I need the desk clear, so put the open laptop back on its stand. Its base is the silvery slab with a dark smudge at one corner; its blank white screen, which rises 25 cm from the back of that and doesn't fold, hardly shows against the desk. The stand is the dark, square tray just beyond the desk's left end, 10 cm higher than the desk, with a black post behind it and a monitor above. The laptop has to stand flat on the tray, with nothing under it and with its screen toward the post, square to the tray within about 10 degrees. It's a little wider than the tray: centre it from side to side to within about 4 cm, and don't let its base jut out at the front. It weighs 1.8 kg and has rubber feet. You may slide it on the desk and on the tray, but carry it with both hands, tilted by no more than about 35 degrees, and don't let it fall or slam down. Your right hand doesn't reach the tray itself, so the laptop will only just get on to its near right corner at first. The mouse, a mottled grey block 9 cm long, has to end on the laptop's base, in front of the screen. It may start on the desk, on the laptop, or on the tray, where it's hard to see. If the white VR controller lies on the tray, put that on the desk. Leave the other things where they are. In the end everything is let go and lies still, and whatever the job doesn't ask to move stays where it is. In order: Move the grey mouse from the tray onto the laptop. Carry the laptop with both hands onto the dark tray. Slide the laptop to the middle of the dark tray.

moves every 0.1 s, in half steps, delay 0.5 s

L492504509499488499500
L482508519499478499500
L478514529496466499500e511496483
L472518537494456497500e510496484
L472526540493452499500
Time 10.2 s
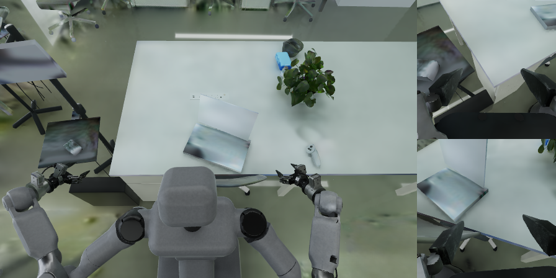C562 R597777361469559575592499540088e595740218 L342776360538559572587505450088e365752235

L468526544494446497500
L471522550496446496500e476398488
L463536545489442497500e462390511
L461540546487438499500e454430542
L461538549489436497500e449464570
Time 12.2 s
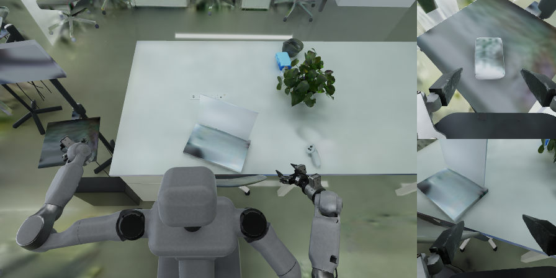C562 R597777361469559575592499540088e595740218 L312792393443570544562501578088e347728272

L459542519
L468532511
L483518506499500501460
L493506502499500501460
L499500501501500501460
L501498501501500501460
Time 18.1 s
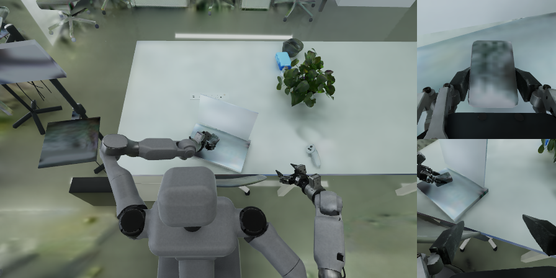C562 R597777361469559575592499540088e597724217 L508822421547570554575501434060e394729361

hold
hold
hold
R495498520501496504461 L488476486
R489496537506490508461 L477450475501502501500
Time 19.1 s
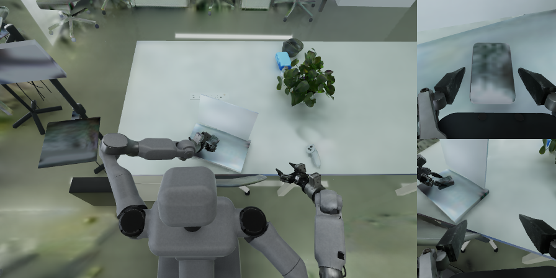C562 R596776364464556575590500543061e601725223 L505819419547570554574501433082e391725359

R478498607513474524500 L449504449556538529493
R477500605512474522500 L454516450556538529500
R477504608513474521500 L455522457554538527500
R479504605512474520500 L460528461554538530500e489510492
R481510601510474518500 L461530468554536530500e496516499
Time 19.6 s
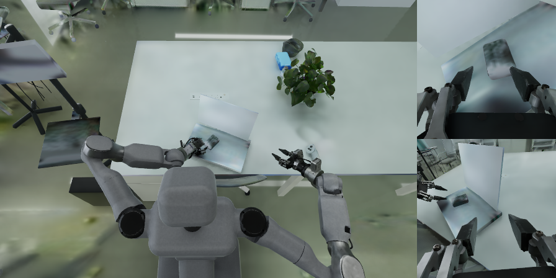C562 R589774386440538570578510562050e617728247 L493807410551554567553541426053e380717352

R483512592510478515500 L464530474551532527500
R485524582506480511500 L467528479549528525500
R489520564503484508500 L477524483539524520500
R491520553503486506500 L480522489529518516500
R498512528503494503500 L487510496514508508500
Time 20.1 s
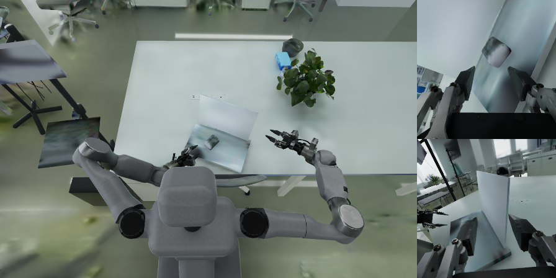C562 R582769413418512556557515581050e626726287 L485809399566531568512586450052e377717349

R500512511 L493508502
R507504498
R507502498
R506502500
R504502499
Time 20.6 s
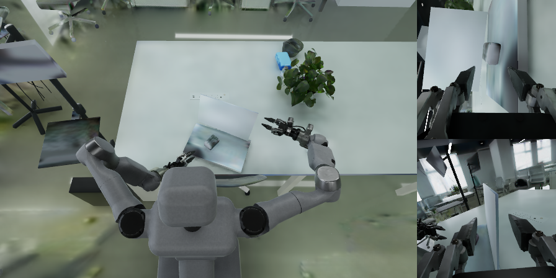C562 R578771428411501545544515588050e620725318 L480813395575521563490597478052e379719351

hold
hold
hold
hold
R480500509500500500494
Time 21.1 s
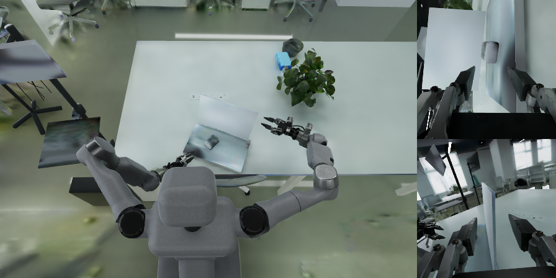C562 R578772428411502545545515588050e619726320 L480813395575522563490597478052e379719351

R462500519500500500494
R442496525500498500479
R436494530500498500482
R440494528501498501487
R444494524
R457496519
R464496515
R480496509500500500472
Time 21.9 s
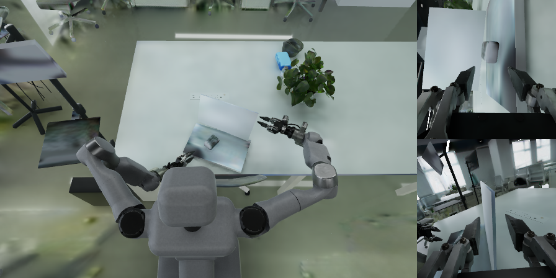C562 R570772432411503546546516588032e619726322 L480813395575521563490597478052e380719351

R490496504500500500472
R497496503500500500482
R497496503501500501490
R497496503501500501490
R497496503500500500490
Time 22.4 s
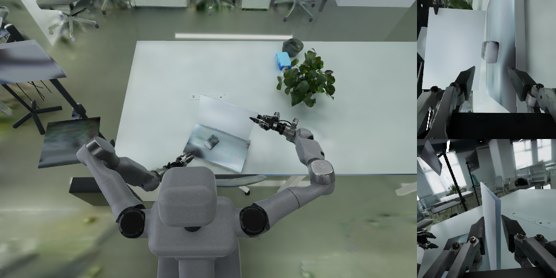C562 R561772436411502545545516588018e617726325 L480813395575521563490597478052e380719351

R499498510496500501490
R503498517493500504490
R509502534489500506490
R515506545483502506491
R519512555480504506491
R522514555480504506491
R521516551483504506491
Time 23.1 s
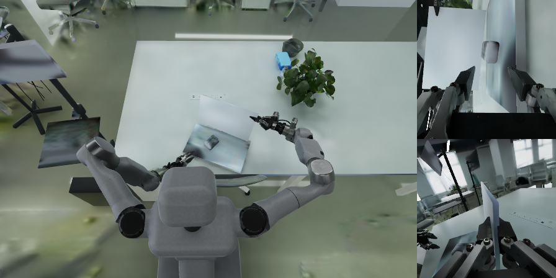C562 R561772437410502544544519588010e616726327 L480813395575521563490597478052e380719351

R519516543485504505491
R516514535487504504491
R513512527490504502490
R510508518
R507506510
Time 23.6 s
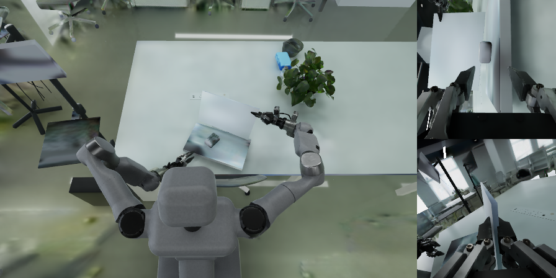C562 R564774447410504543541536584010e609730337 L480813395575521563490597478052e380719351

R506504508
R507504507
R507504507
R507504507
R506504506
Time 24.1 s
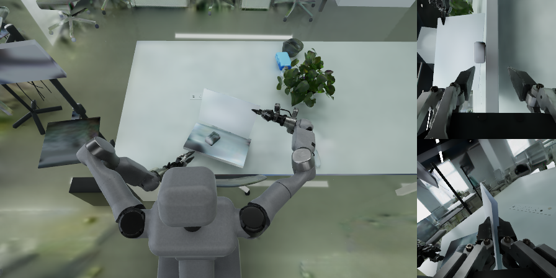C562 R566776451410504543541543581010e605734342 L480813395575521563490597478052e380719352

R506504506
R507504507
R507504507
R507504507
R506504506
R506504506
R507504507 L510502507500500500494
R507504507 L519506515500500500494
R507504507 L529508525500500500495
R506504506 L535512530
R506504506 L539510532
R507504507 L537512533
R507504507 L530510529503498500500
R507504507 L525508524e511522508
R506504506 L513506510500500500460
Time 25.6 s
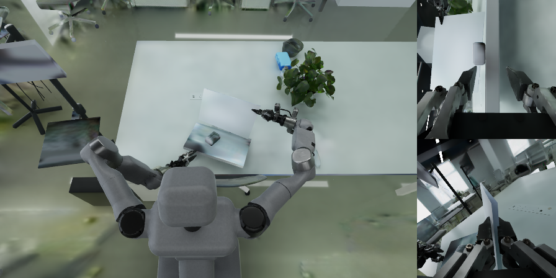C562 R566776451410504543541543581010e604734342 L485815400574521563490597478047e383721354

R506504506 L504502504500500500460
R506504506 L501502499500500500464
R506504506 L501498499500500500477
R506504506 L501498499500502500477
R506504506 L501498499500502500477
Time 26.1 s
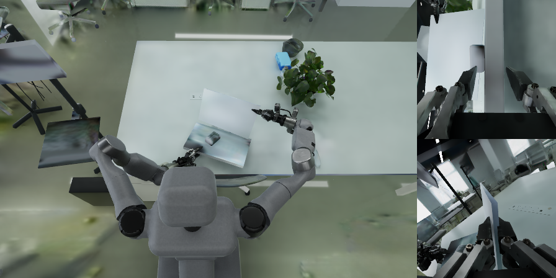C562 R566776451410504543541543581010e604734342 L492817406574521564491597479036e388725358

R500494500504500499490 L499496499501500499490
R496482493508498497490 L496492499506500497490
R486464483514496497490 L489486497510500496490
R480448478516496498490 L486480497514500494490
R477434472518494498490 L486474500517500494490
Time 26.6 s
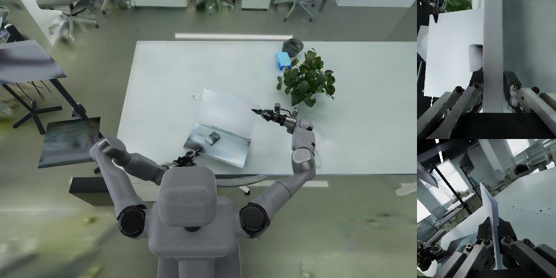C562 R566776451410504543541543581010e605734341 L492817406574521564490597479024e388726357

R477424469521494498490 L486468503518500493490
R472422468521494498490 L485468505518498493490
R470424465521494498491 L483468506518498493490
R461428465520492500491 L475470503515494493490
R451434467517492500491 L463470504515490493490
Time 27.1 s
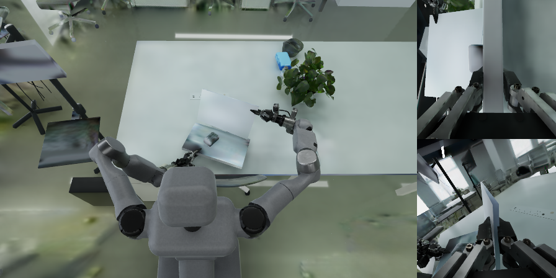C562 R562771447409505542541534585010e609729337 L489817404574516565492599485024e386728356

R437444473513492501492 L446470501511486494490
R429448476510492501493 L436468500510482496490
R415456479509492503493 L421470499507478496490
R409460482507492504493 L411470497504476496490
R403464482504494504493 L405472498504474499490
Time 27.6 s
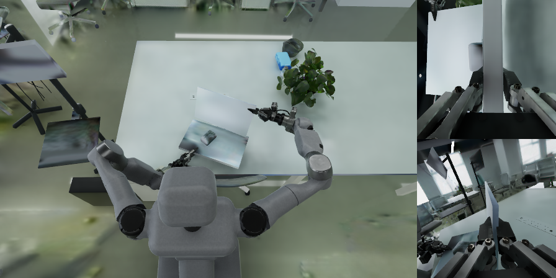C562 R554759440408503539538520590008e615722329 L483813404572505570496600497024e382732353

R402462484504494504493 L404470499504474499490
R403460482504494504493 L404470499506474497490e441498432
R401460482506494503493 L402470498506472497490e441500426
R402462481506496503493 L402472498503472497490
R403460482506496503493 L402470498503474497490
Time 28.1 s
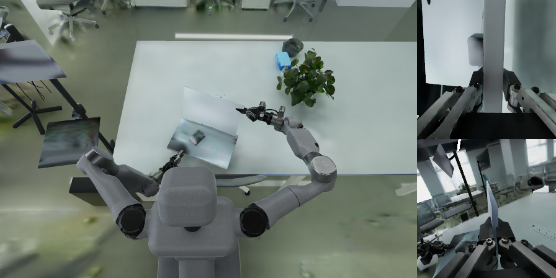C562 R534755437407502536536517592007e616719327 L463810403557503582497600499023e371732344

R402458481506494503493 L402468498506474497490
R402458481506494503493 L401468496506474497490
R405460481504494504493 L404470496504474499490e465494427
R408462481504494504493 L407472496504474499490e467494427
R418462482504496504493 L416472497507478498490
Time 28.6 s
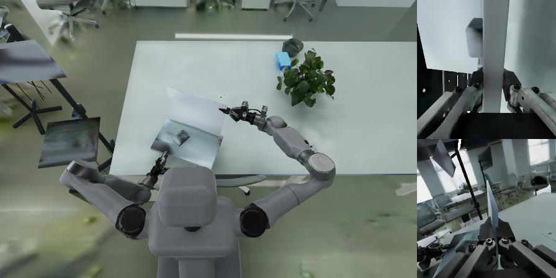C562 R511752435407503536536518592007e614718331 L438807401537503593497600498023e359732328

R425464483504496504493 L425474500506480500490
R442466486506496503493 L443474501506484500490
R457466487507496504493 L456476502506488497490
R477470489506496506493 L479478505506494497490
R487470490504496504493 L490478507506498500490
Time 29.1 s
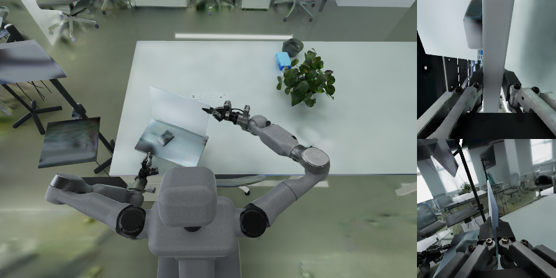C562 R489749432406503535535518592007e609716337 L415804398516503599498600497023e352730313

R494474492504496504493 L496480507
R494474492504496504493 L497482506
R494474492504496504493 L499482504
R494474492504496504493 L499482504
R496478493503496503493 L499486504
